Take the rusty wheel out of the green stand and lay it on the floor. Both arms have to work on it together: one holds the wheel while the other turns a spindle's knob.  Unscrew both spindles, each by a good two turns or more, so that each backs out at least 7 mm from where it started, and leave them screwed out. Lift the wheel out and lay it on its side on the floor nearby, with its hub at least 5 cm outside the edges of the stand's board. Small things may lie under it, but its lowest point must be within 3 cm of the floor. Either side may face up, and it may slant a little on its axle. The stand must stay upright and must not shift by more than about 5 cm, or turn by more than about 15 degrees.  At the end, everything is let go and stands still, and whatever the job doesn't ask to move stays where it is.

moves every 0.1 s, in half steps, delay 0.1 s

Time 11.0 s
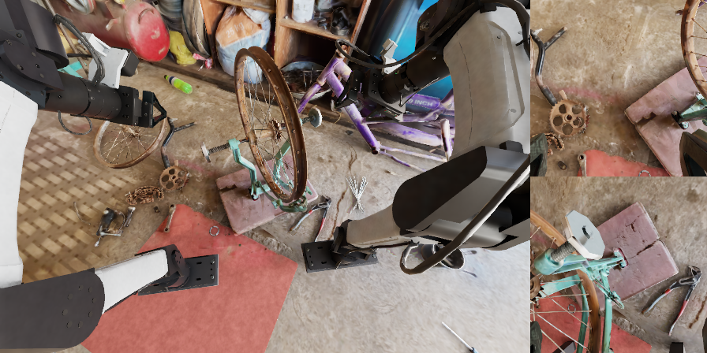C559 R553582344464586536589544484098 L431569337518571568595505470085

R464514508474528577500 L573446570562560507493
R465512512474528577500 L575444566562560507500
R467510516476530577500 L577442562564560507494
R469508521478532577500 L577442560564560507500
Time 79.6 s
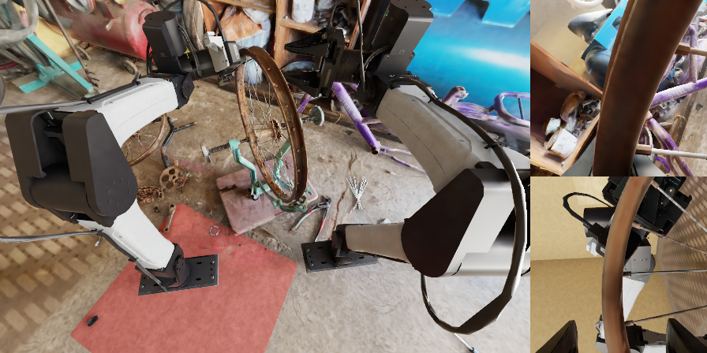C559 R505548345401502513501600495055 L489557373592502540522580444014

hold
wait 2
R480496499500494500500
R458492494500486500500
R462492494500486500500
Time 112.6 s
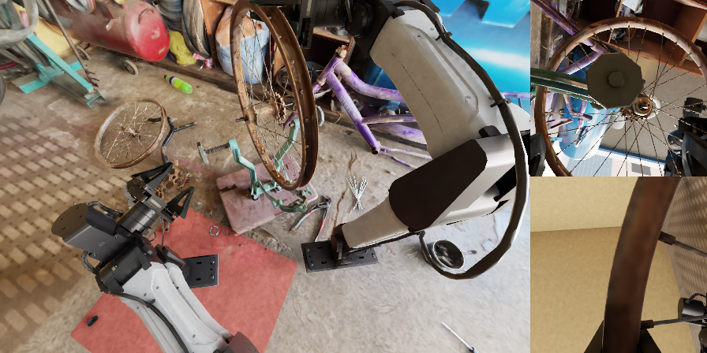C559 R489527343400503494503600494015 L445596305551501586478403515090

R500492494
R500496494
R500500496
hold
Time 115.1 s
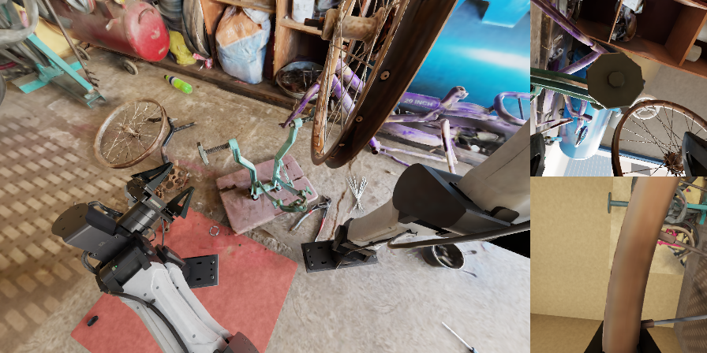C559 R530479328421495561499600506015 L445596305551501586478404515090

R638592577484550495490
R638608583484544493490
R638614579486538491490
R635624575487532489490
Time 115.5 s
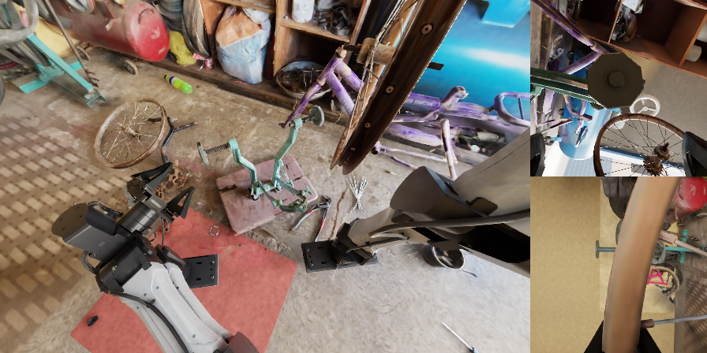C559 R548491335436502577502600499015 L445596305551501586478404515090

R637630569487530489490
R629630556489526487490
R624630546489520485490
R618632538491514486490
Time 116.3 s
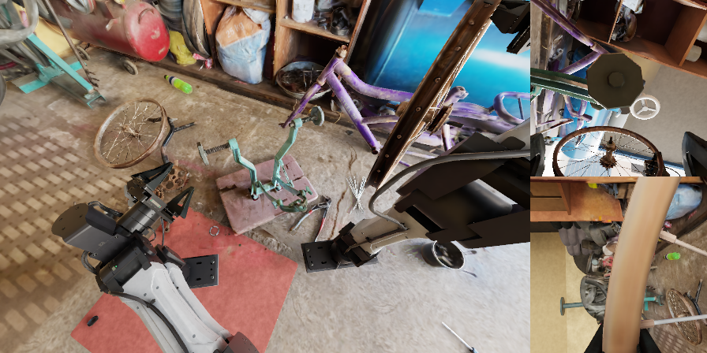C559 R585528346459520589510598483015 L445596305551501586478404515090

R588634494500500498490
R581628486502500500490
R577626482506498502490
R571626475508500504490
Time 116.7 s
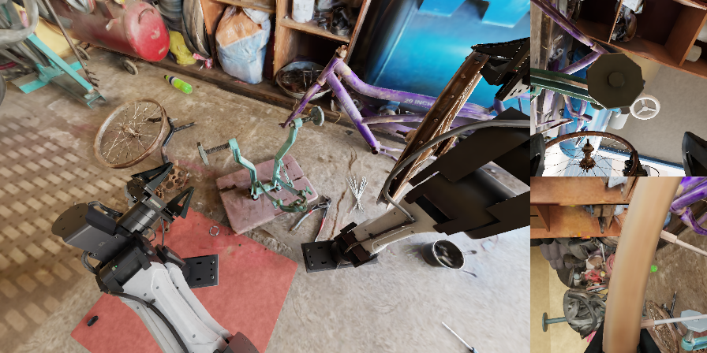C559 R600549345465526590513597478015 L445596305551501586478404515090

R566626469510500506490
R554626465512500511490
R546622464513502513490
R523614477511502513490
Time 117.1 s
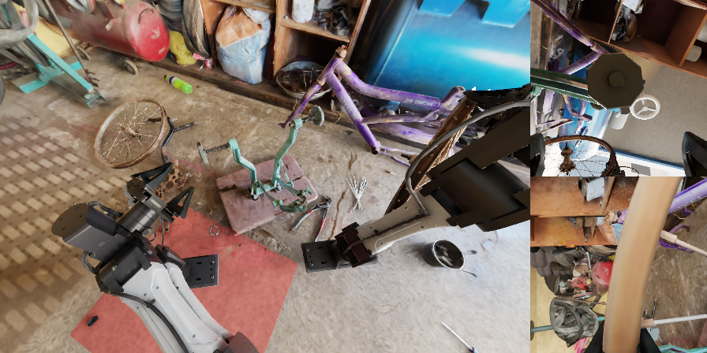C559 R612571340467528590515596476015 L445596305551501586478404515090

R502604490509502512490
R484584509508500510490
R473564523508500508490
R460548534504498502490
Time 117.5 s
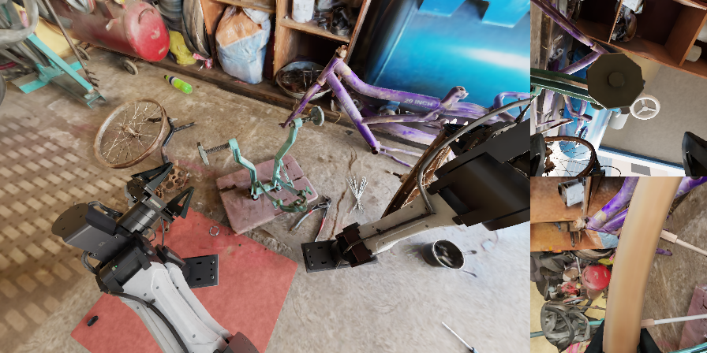C559 R614591339469531590513595472015 L445596305551501586478404515090

R452536540504498500490
R450530546500500496490
R450534550498500496490
R449538558492502494490
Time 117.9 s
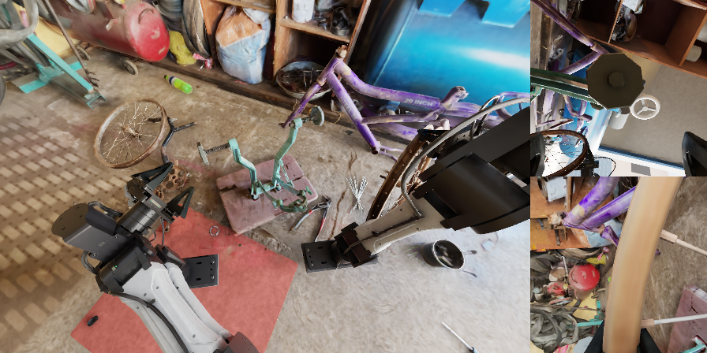C559 R606600346469536588518593468015 L445596305551501586478404515090

R447540563488502491490
R440546573485502487490
R434554581483502485490
R430564585479502483490
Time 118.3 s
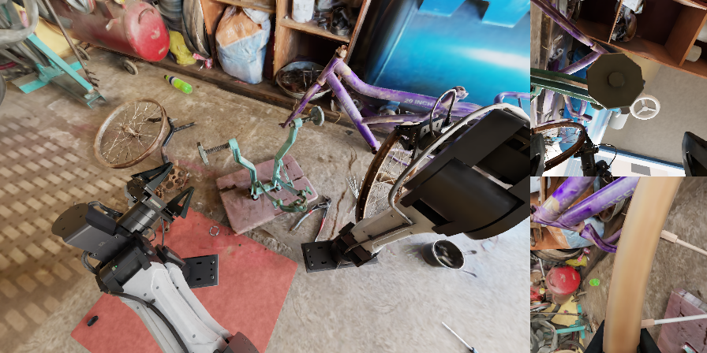C559 R597607358472548583527587459015 L445596305551501586478404515090

R430572585477504481490
R436584585475506479490
R448602586471510475490
R462620580467514470490
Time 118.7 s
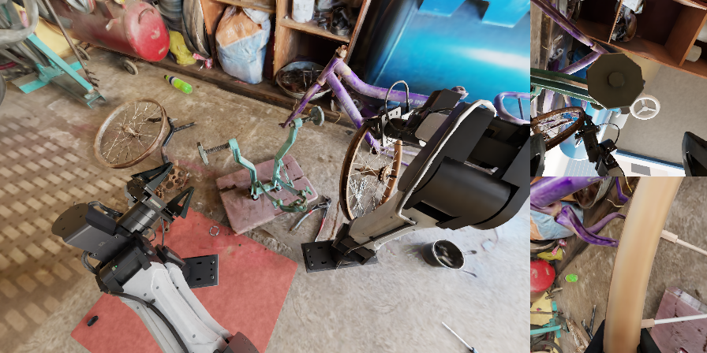C559 R581615372474560576537579451015 L445596305551501586478404515090

R468626581465514470490
R472632575465514470490
R475634569467512470490
R477634559469510470490
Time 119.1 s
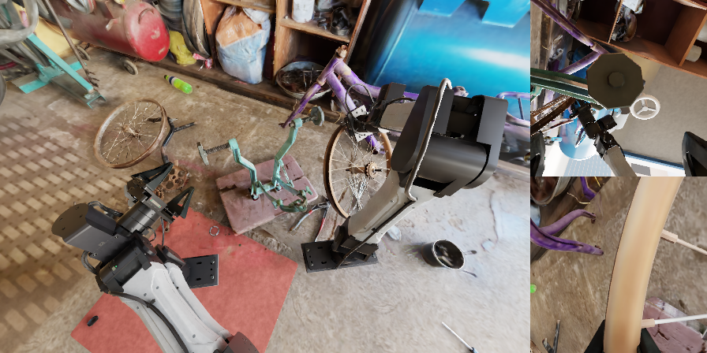C559 R571632385484574565547564438015 L445596305551501586478404515090

R481634551469510470490
R488628541471508473490
R490620534473506475490
R495610522475504477490
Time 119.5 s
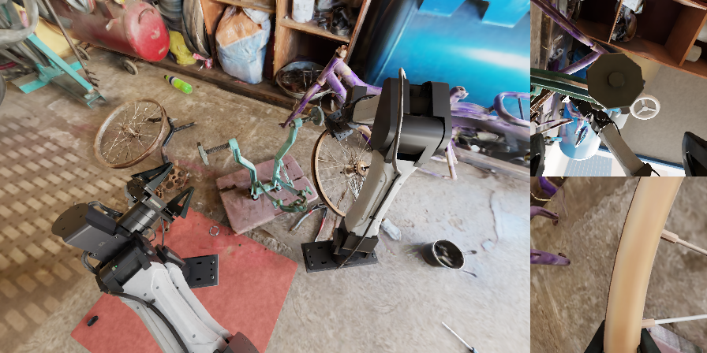C559 R566648393496584554552548430015 L445596305551501586478404515090

R495602516477502479490
R500596508479502481490
R500592504479500483490
R502582498483500485490
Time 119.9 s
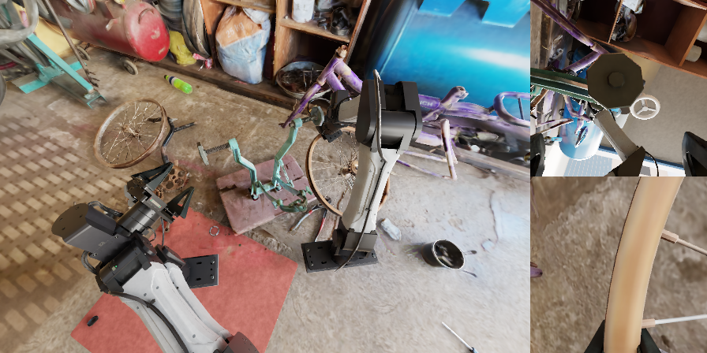C559 R564659397503588547555538425015 L445596305551501586478404515090

R502574494485500487490
R505558488487498489490
R509548486488498493490
R509540484490498494490
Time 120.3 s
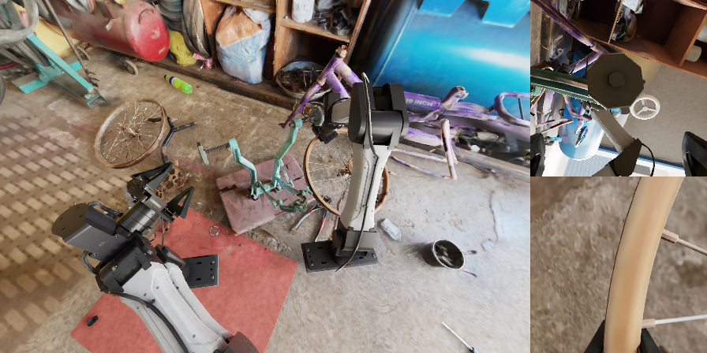C559 R563663399506589544556534424015 L445596305551501586478404515090

R511538483490498494490
R511538483490498494490
R511538483492498494490
R509536482492498496490
R507530482492498496490
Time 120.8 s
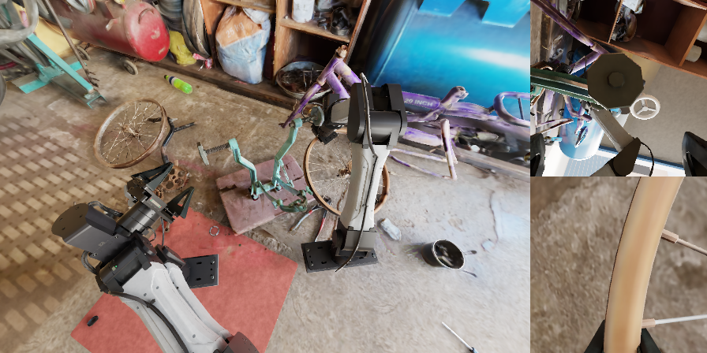C559 R563665398507590543557532424015 L445596305551501586478404515090

R503522484494500498490
R501514488
R500508490
R500508490
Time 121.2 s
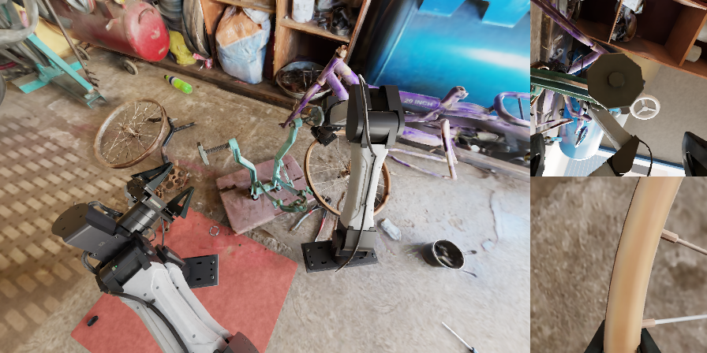C559 R563667398508590542558530424015 L445596305551501586478404515090

R500506490
R500506490
R500504492
R500504494
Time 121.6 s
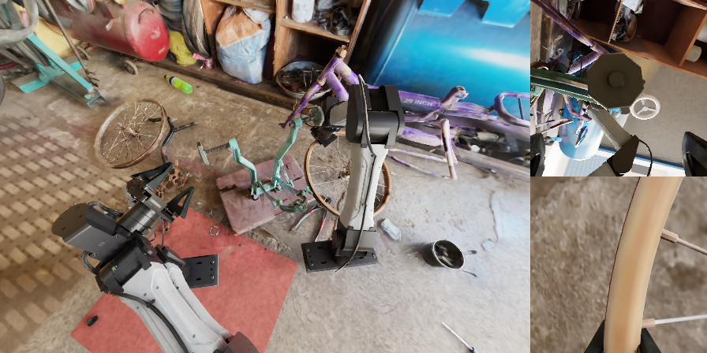C559 R563667397508590542558530424015 L445596305551501586478404515090

R500504494
R500504494
R500504494
R500504494
R500502494
R500502494
R500504494
R500502494
R500502494498500502530
R500504494498500502530
R500502494496500502524
R501506486492500500500
R499506486492500498500
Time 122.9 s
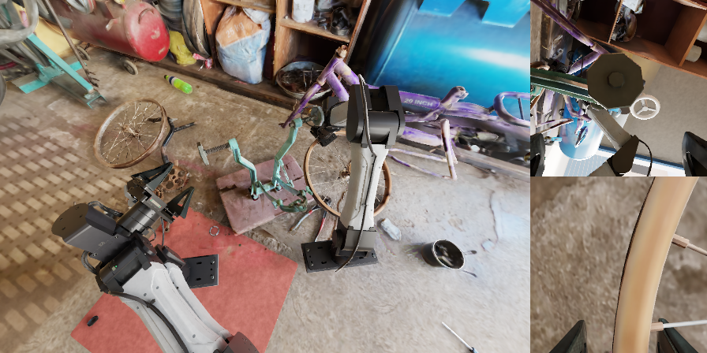C559 R563667398507590544557532425043 L445596305551501586478404515090

R499506488494500498500
R499492488
R499478488
R499448478500500498505
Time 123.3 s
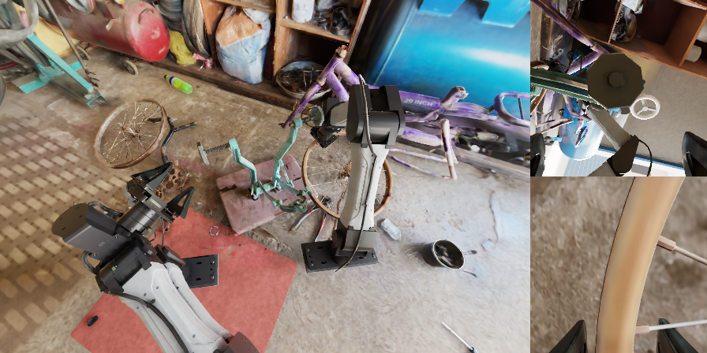C559 R563668396507591541557530424043 L445596305551501586478404515090

R499416472502500498505
R503388474
R509378478508500498500
R515382471
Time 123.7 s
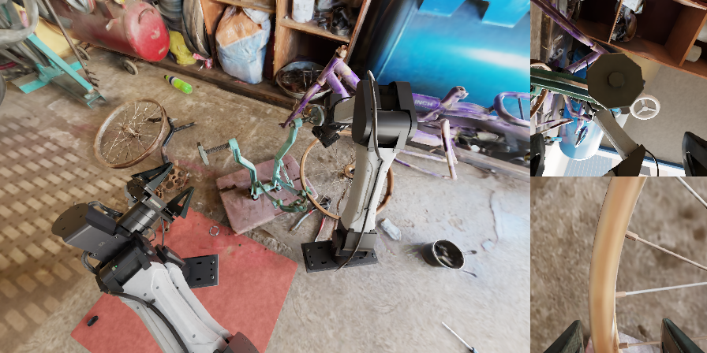C559 R563655391507591541557530424048 L445596305551501586478404515090

R520394459
R518414457
R512428461
R503458476498494498500
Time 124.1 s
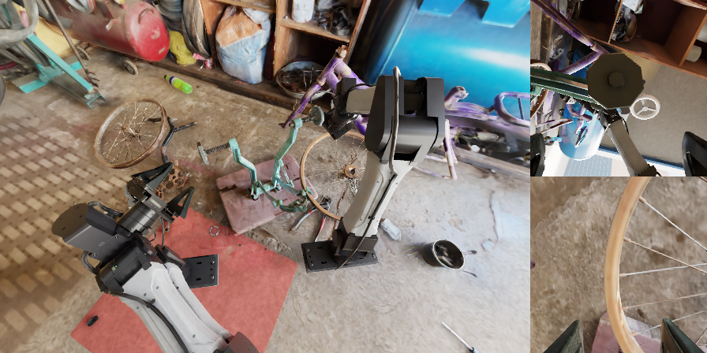C559 R567640386509590542555531422048 L445596305551501586478404515090

R497480486496492500500
R494494494498492500500
R494494498500494500500
R496492504502494500500
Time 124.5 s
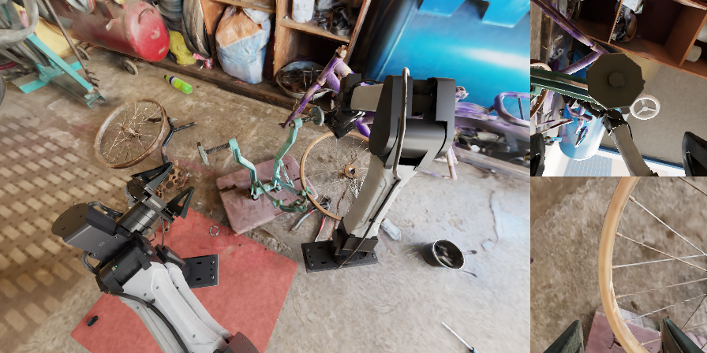C559 R567639383508591540556529422048 L445596305551501586478404515090

R496492504502494500500
R496492504
R498490504
R500490504
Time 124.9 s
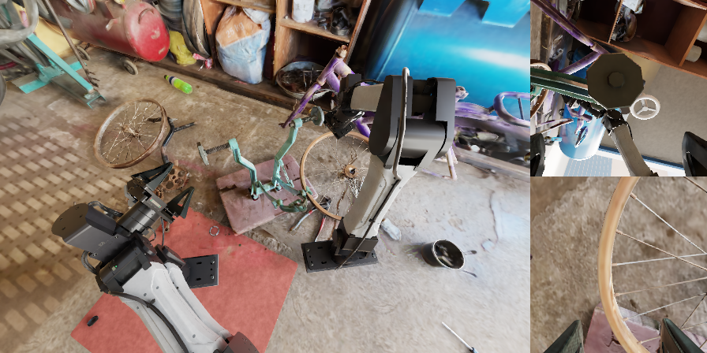C559 R567639383507591540557529423048 L445596305551501586478404515090

R500490504
R500492504
R500492504
R502494504
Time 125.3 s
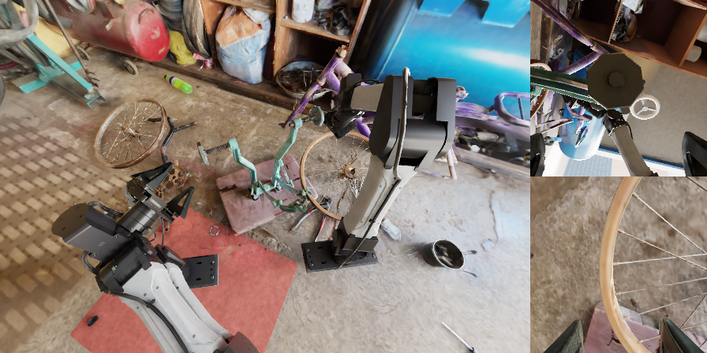C559 R567638383507591540558529424048 L445596305551501586478404515090

R502496504
R500498504
R500498504
R500498504
R500496504
R502498504
R500498504
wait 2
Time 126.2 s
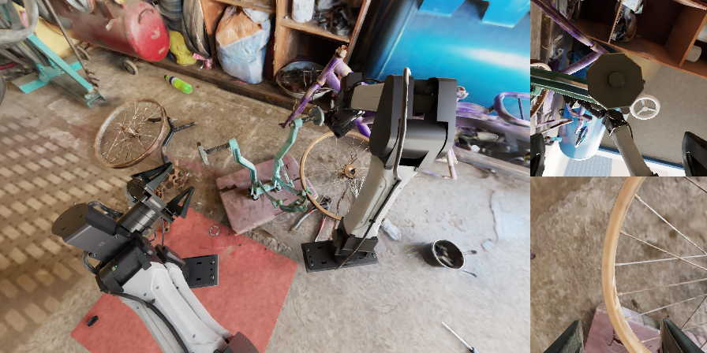C559 R567638384507591541558530424048 L445596305551501586478404515090

hold
hold
hold
hold
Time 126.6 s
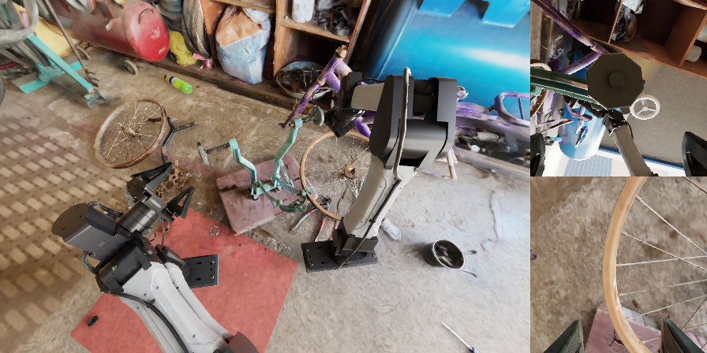C559 R567637384507591541558530424048 L445596305551501586478404515090

hold
hold
hold
hold
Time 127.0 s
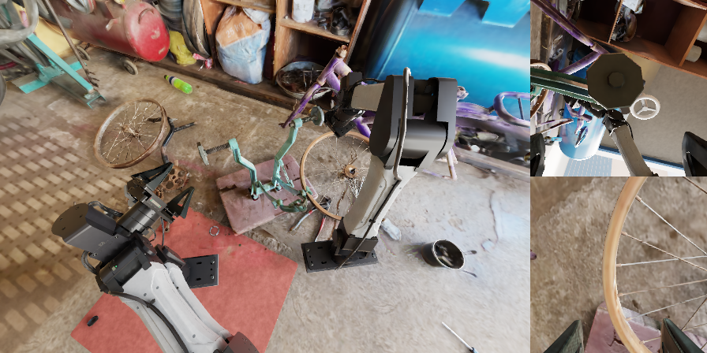C559 R567637384507591541558530424048 L445596305551501586478404515090

hold
hold
hold
hold
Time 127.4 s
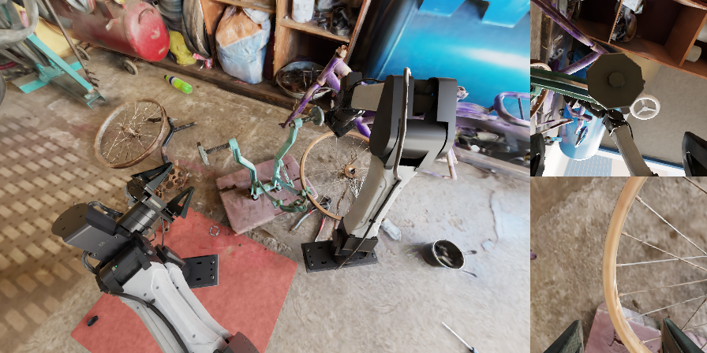C559 R567637384507591541558530424048 L445596305551501586478404515090

done
